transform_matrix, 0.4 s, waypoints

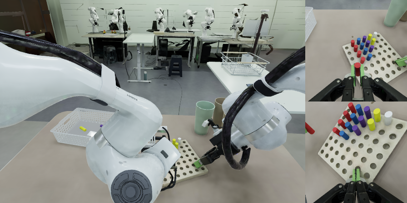R 399 -169 31, 4 65 -76, 79 -49 -38, 0. L 364 -12 96, 80 -12 -59, -8 -99 9, 12. Camera -87 -11 565, 88 4 -48, 5 -100 1
right matrix: 0.615 0.788 0.041 0.399 0.581 -0.487 0.652 -0.169 0.533 -0.377 -0.757 0.031; gripper: 0.000
left matrix: 0.595 -0.083 0.800 0.364 0.022 -0.993 -0.119 -0.012 0.804 0.089 -0.588 0.096; gripper: 0.012

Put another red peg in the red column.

right matrix: 0.615 0.788 0.040 0.399 0.581 -0.487 0.652 -0.169 0.533 -0.378 -0.757 0.031
left matrix: 0.364 -0.259 0.895 0.382 -0.097 -0.966 -0.240 -0.045 0.927 0.001 -0.376 0.056; gripper: 0.000
